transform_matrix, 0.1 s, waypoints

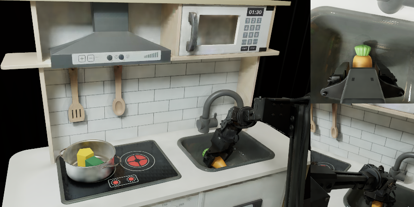R 356 -127 23, 34 3 -94, 11 -99 1, 50. Camera -193 340 476, 83 -40 -38, -42 -91 3
matrix: 0.935 0.112 0.336 0.356 0.109 -0.994 0.030 -0.127 0.337 0.008 -0.941 0.023; gripper: 0.050

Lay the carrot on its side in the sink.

matrix: 0.937 0.113 0.330 0.355 0.111 -0.994 0.024 -0.127 0.330 0.015 -0.944 0.054
